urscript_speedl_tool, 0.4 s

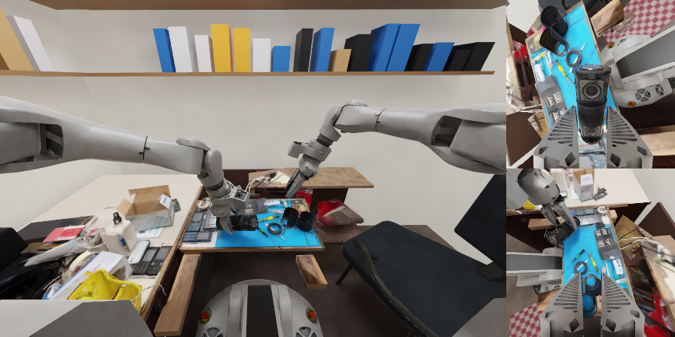R 149 425 607, -42 91 4, 9 0 100, 44. L -80 518 521, 16 95 27, -29 31 -91, 71. Base. Camera 607, 0 46 89, 100 0 0

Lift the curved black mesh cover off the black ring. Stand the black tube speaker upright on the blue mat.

speedl(in_tool([-0.028, 0.010, -0.003, -0.03, 0.07, 0.01]), a=5) # right
rq_move(72) # right
speedl(in_tool([0.000, 0.000, 0.000, 0.00, 0.00, 0.00]), a=5) # left
rq_move(159) # left
set_base([0.000, 0.000, 0.000])
